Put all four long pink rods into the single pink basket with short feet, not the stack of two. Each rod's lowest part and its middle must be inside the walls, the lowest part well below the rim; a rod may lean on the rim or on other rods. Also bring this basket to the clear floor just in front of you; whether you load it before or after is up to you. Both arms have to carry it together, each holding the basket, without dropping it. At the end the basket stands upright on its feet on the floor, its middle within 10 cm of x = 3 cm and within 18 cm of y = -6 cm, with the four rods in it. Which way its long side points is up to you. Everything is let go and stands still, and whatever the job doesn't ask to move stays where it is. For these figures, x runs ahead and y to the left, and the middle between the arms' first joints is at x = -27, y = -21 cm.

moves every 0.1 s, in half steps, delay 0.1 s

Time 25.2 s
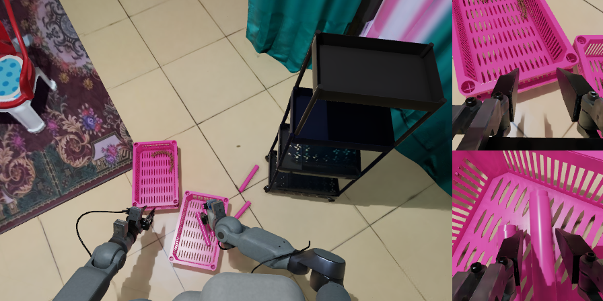C566 R485873344470585542593517532037e582775270 L431839341526565572596491474036e385741215

R529442485496516500500
R546420477494530499500
R554420476492548501500
R560432478490560503500e507518453
R569462483488564501500e490518459
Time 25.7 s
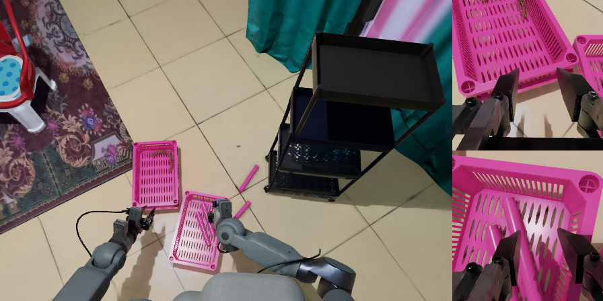C566 R497859341484588544599516504037e586776264 L431839341526565572596491474036e385741215

R572482493488566499500
R568500495488566499500
R566506495488566499500
R563530504490554499500
R551550511492540501500
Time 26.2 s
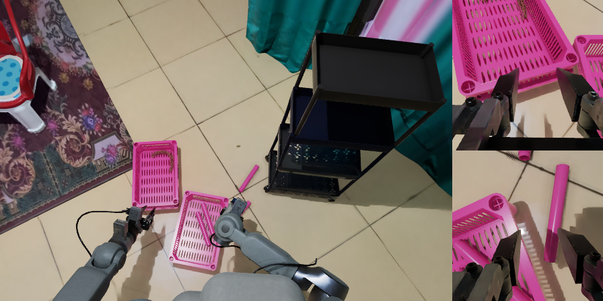C566 R515857340510592537584513447037e581780257 L431839341526565572596491474036e385741215

R537550508494524499500e494496517
R521538506496510498500e502492522
R509516509
R506506503
hold
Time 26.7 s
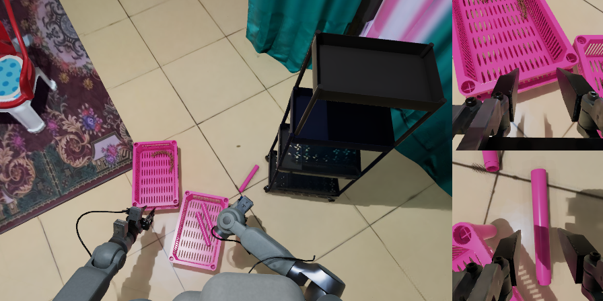C566 R521865342515594532575510435037e578780260 L431839341526565572596491474036e385741215

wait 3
R506518501500502500509
R513536505500502500509
R515556510500502500506
R512566515
R511552513e492492523
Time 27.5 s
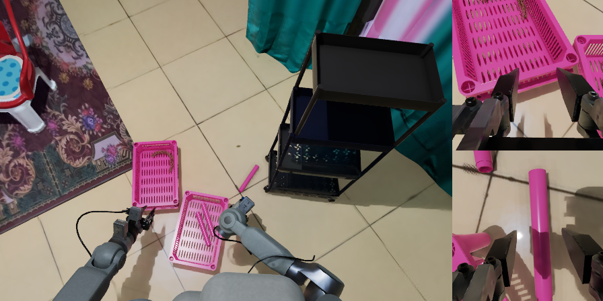C566 R523873344515593533575511435045e577780260 L431839341526565572596491474036e385741215

R511532509e501490526
R507512509
R506506501
hold
hold
